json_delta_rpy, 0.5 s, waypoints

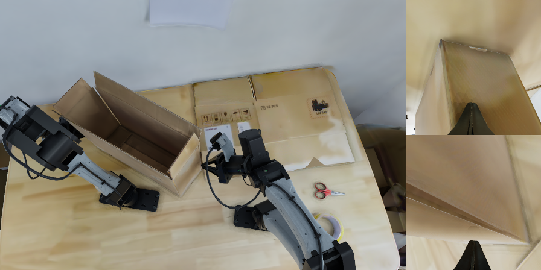R 119 -13 140, -2 85 -52, 76 -33 -56, 0. L 171 408 90, 22 -57 -79, 97 10 21, 0. Camera -99 -40 970, 36 6 -93, 16 -99 0

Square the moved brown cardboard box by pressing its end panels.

{"right": {"position": {"x": 5.5, "y": 9.4, "z": 2.8}, "rotation": {"roll": 0.0, "pitch": -0.1, "yaw": -0.2}}, "left": {"position": {"x": -2.3, "y": -6.6, "z": 0.4}, "rotation": {"roll": 0.2, "pitch": -0.1, "yaw": 0.0}}}
